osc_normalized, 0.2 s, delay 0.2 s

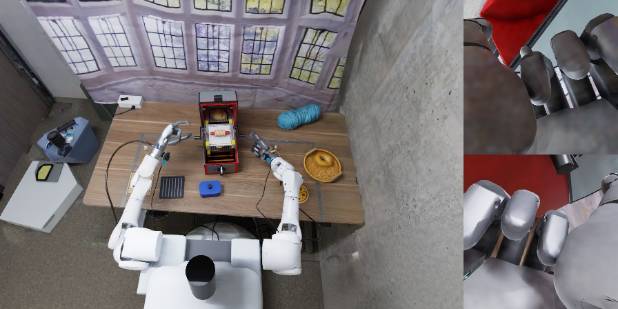R 671 -146 176, 54 80 26, -38 -5 93, 51, tips -50 -135 238, -48 -199 239, -15 -137 142, 7 -135 145, 23 -142 130. L 613 166 279, 28 -96 -10, 96 27 12, 39, tips -39 140 232, -38 188 232, -12 139 145, 10 140 147, 28 145 133. Camera -161 -49 1350, 52 0 -86, 4 -100 2

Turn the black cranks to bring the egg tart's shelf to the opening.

[0.000, 0.000, 0.000, 0.000, 0.000, 0.000, -0.06, 0.000, 0.000, 0.000, 0.000, 0.000, 0.000, 0.000, 0.000, 0.000, 0.000, 0.000, 0.000, 0.000, 0.000, 0.000, -0.015, 0.032, -0.018, -0.196, 0.105, -0.036, 0.12, 0.000, 0.000, 0.000, 0.000, 0.000, 0.000, 0.000, 0.000, 0.000, 0.000, 0.000, 0.000, 0.000, 0.000, 0.000]
